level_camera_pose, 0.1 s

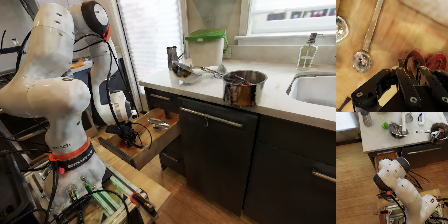R -313 643 772, -1 100 -2, -96 0 29, 17. Camera 366, -7 50 86, 99 13 0
R422661443499600498404500529017

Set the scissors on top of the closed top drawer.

R422664444500600500404500528017
